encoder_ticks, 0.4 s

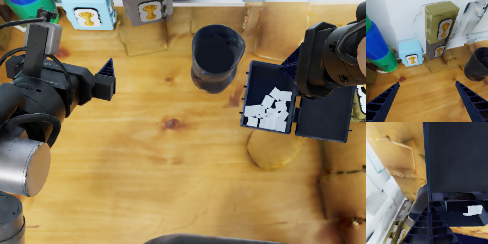R joints -44 -35 13 -90 -55 89 32, 473 -148 160, 25 30 -92, -97 9 -23, 3. L joints -9 8 7 -137 14 84 92, 439 209 222, 79 -14 -59, -15 -99 3, 103. Camera 144 13 926, 27 2 -96, 8 -100 0
1543,1650,2198,1026,1418,3062,2409,3,1948,2136,2124,490,2211,3006,3091,103

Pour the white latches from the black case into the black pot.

1485,1638,2196,967,1394,3077,2350,0,1948,2136,2124,490,2211,3006,3091,103
